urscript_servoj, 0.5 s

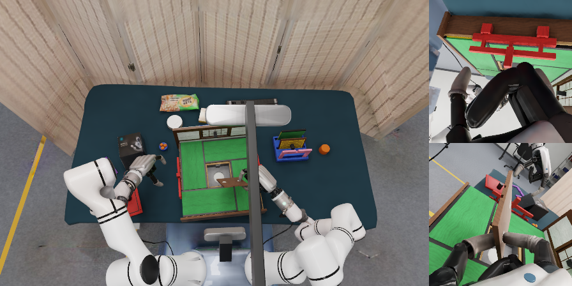R joints 27 -101 0 -68 -106 85 34, 309 -76 174, 0 94 -33, 82 19 54, 5, tips 15 97 110, 5 110 146, -8 77 94, -25 82 77, -43 75 77. L joints -81 -60 46 -119 48 69 -25, 353 235 162, -15 -76 -64, 98 -6 -17, 86, tips 27 77 137, 42 151 144, 34 76 79, 51 74 70, 61 80 51. Camera 15 45 1238, 40 -2 -92, -3 -100 1
servoj([0.4776, -1.7551, 0.0044, -1.1820, -1.8444, 1.4763, 0.6008]) # right
rq_move(242) # right
set_thumb([0.015, 0.097, 0.110]) # right
set_index([0.005, 0.110, 0.146]) # right
set_middle([-0.008, 0.077, 0.094]) # right
set_ring([-0.025, 0.082, 0.077]) # right
set_little([-0.043, 0.075, 0.077]) # right
servoj([-1.4136, -1.0461, 0.8074, -2.0692, 0.8457, 1.1985, -0.4405]) # left
rq_move(34) # left
set_thumb([0.027, 0.077, 0.137]) # left
set_index([0.042, 0.151, 0.144]) # left
set_middle([0.034, 0.076, 0.079]) # left
set_ring([0.051, 0.074, 0.070]) # left
set_little([0.061, 0.080, 0.051]) # left

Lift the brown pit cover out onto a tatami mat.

servoj([0.3316, -1.6408, -0.0831, -1.5591, -1.6812, 1.3432, 0.7548]) # right
rq_move(255) # right
set_thumb([0.014, 0.097, 0.110]) # right
set_index([0.005, 0.111, 0.147]) # right
rq_move(20) # left
set_thumb([0.027, 0.077, 0.136]) # left
set_index([0.042, 0.150, 0.144]) # left
